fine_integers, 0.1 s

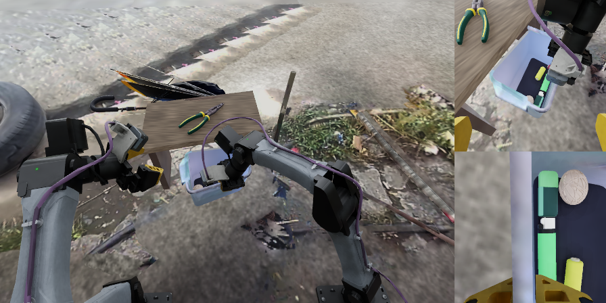R 333 55 106, 0 39 -92, 95 30 13, 4. L 273 237 335, 54 -65 -54, -76 -65 1, 84. Camera -99 51 817, 63 -2 -77, -4 -100 0
33251,5497,10650,-16717,-23355,-4727,418,27275,23683,33542,22206,-10211,12100,8377

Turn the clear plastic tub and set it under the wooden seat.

32671,6123,10212,-16310,-23026,-4690,0,27251,23656,33543,22189,-10209,12097,8455
